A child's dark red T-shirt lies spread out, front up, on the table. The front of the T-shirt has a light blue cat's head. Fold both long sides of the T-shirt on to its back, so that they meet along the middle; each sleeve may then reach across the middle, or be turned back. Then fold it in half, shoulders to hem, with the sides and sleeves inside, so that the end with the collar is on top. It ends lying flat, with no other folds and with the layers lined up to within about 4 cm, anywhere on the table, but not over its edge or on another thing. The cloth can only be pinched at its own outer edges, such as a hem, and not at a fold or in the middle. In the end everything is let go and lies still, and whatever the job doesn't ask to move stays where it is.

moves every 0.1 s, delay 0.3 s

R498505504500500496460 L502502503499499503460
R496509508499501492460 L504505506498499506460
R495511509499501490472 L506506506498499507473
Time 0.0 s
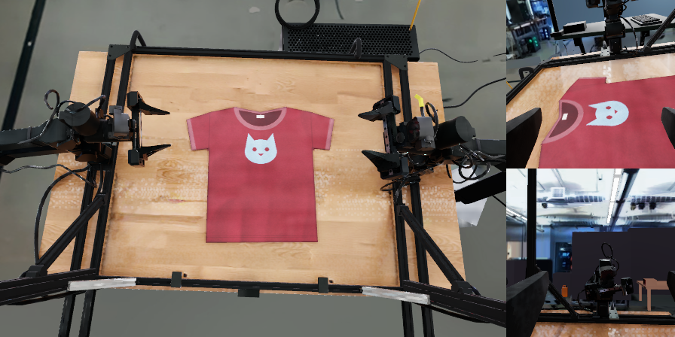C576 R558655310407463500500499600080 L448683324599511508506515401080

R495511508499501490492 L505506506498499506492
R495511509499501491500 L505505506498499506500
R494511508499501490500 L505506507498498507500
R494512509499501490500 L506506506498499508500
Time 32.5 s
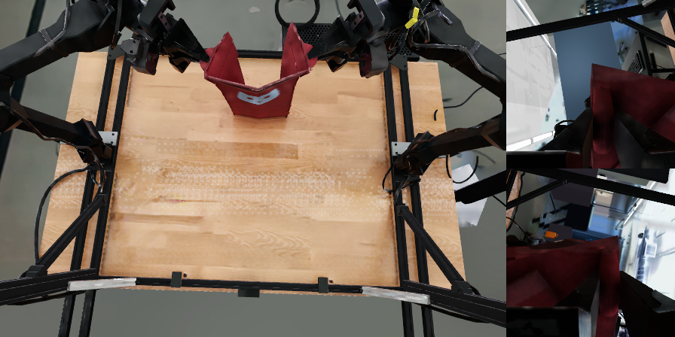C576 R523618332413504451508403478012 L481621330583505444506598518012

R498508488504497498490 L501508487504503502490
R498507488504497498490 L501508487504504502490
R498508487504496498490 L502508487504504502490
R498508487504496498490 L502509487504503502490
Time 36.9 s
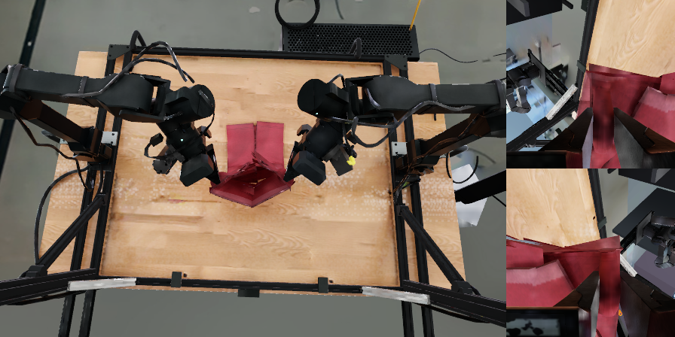C576 R516659285445564446483428432012 L482664283548566442485571569012

R499510491503499498490 L501510491503501501490
R499512490503499498490 L501512491503501502490
R499512490503499499490 L500513491504500502490
R499511490503499499490 L500512491503500501490
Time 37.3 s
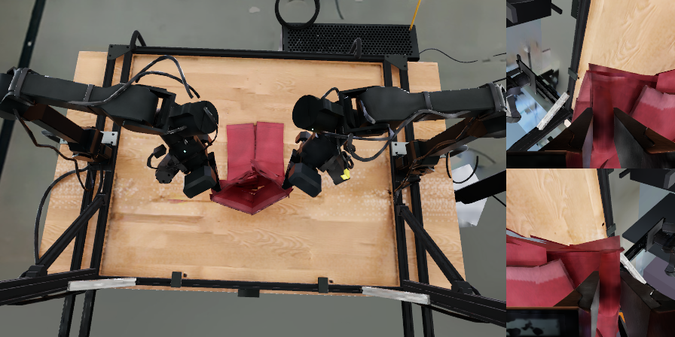C576 R516663282448569449481433429012 L482668280546570445484567573012

R499511491503500498490 L501512490503501501490
R499512490504499498490 L501512490503501502490
R499511491503499499490 L501510491503501501490
R499511491503499499490 L501511491503501501490
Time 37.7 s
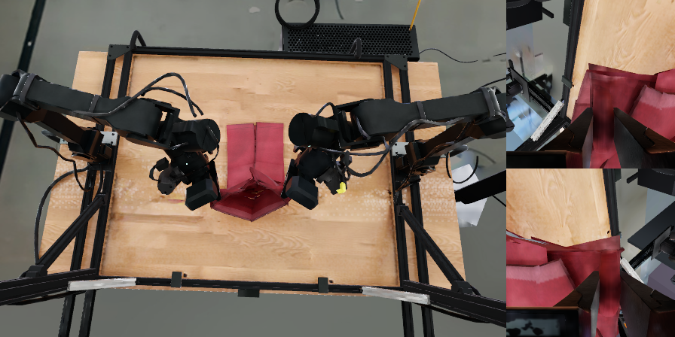C576 R516667278450572451481436426012 L481673276544574448484563576012

R499511491503500499490 L500511491504500501490
R499511490504500499490 L500512491504500501490
R499512490504500499490 L500512491503501501490
R498512491503500499490 L501512490503501501490
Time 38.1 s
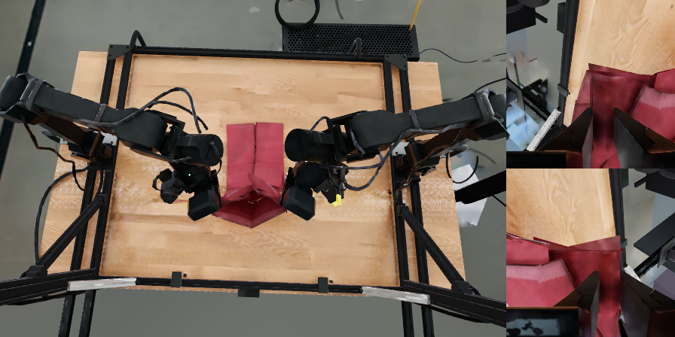C576 R515672274452575454480440423012 L481677272542577451484559579012

R499512490503499499490 L500512490504501501490
R500511490503499499490 L501511490504500501490
R499510491503500499490 L500511491503500501490
R499511491503500499490 L500510492503500501490
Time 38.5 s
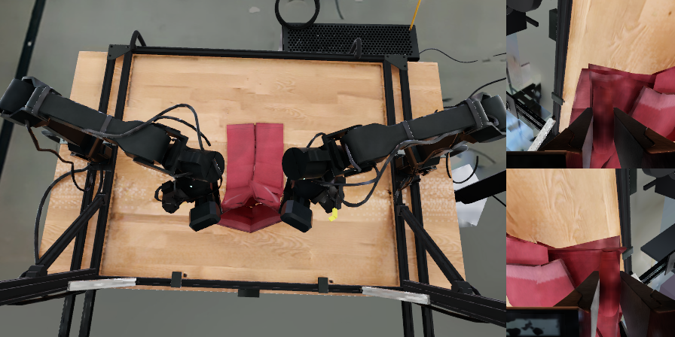C576 R515676270453578457480444420012 L481682269540579455484555582012

R499511491504499499490 L501511492503501500490
R499512491504499499490 L500512491504501501490
R499511490504500499490 L500511491504500501490
R499511490503500499490 L501512490504500501490
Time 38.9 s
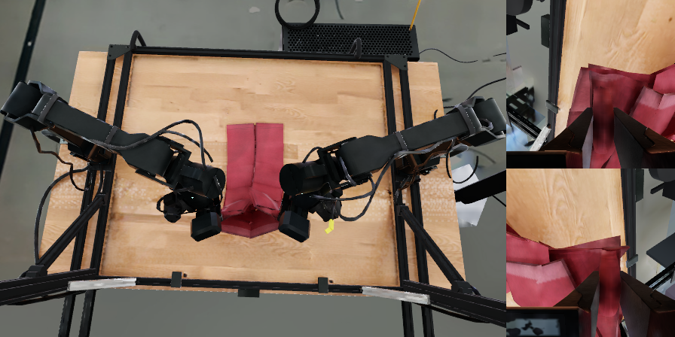C576 R515681266455580460479448417012 L481686265539582458484551584012

R499511490504500499490 L501511491503500501490
R499511490504499499490 L501511491503501501490
R499511491503499499490 L501510492504501500490
R499510492503500500490 L501511492504500500490
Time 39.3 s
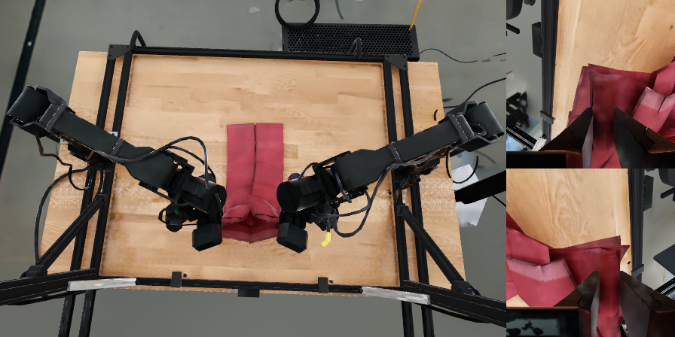C576 R515685262457583464479452415012 L481691262538585463484546587012

R498511492504500500490 L500512491504500501490
R499512491505500499490 L501512492504500501490
R499513492505500499490 L501512492504500501490
R499512491504500499490 L501512492504500501490
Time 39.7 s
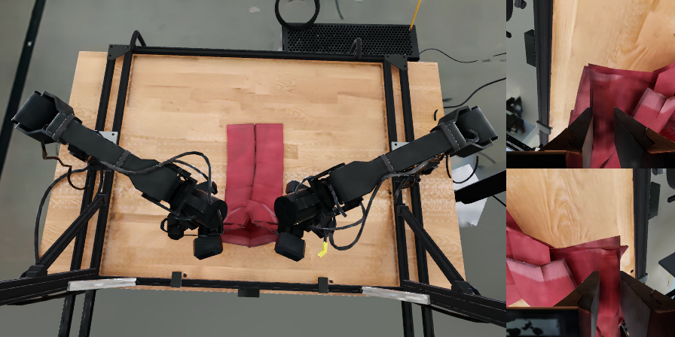C576 R514690259458585468479457412012 L481696258537587467484541590012

R498512492504500499490 L501512491505500500490
R499511491504500499490 L501512491505500500490
R499511492504500499490 L501510493504500501490
R499512492504500499490 L500511493504501501490
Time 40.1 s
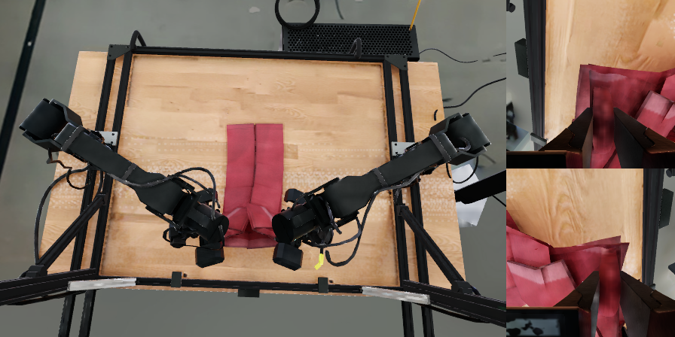C576 R514695255460588473479463410012 L481701255536589471484536592012

R498511492504500499490 L500512493504501501490
R499512492505500499490 L500513493505500501490
R499512492505500499490 L501512492505500500490
R499513492504500499490 L500513492505500501490
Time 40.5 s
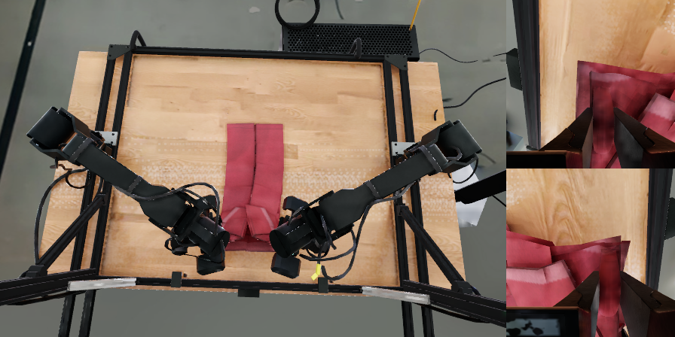C576 R514699252461590478479468408012 L481705252535591477484530594012

R499512491504500499490 L500514493505500501490
R499512492504500499490 L501512493504500501490
R499511493504499500490 L501511493504500501490
R499511494504500499490 L501510494503500501490
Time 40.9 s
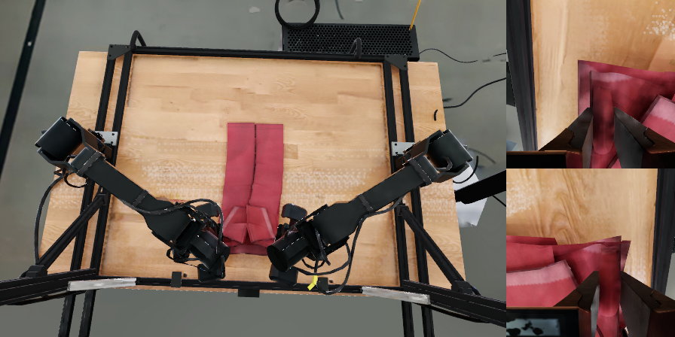C576 R513705248463591484478474406012 L480710249534592483485524596012

R499510495504500499490 L500510496503500501490
R499509497503500499490 L500510497503500500490
R499509498 L501509498503500500490
R499508497502500500490 L500508497
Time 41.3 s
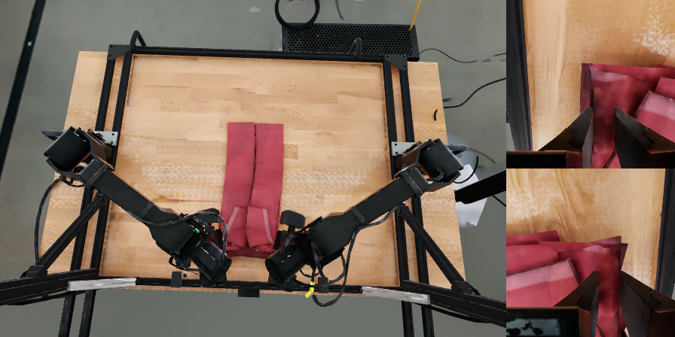C576 R513709246465593489478480404012 L480715246532594487485518597012

R499508498503500499490 L501506497502500501490
R500507498 L500507498
R499505498 L501505499502500500490
R499506498501500500490 L500505498
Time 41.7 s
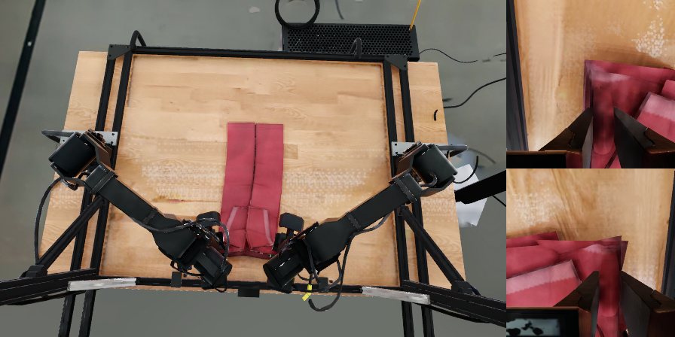C576 R513713245466593492478483404012 L481719245532594490485515598012

R499505498502500500490 L501505499502500500490
R500504498 L501505499
R500504499501500499490 L500504498501500501490
R499505498 L500504498
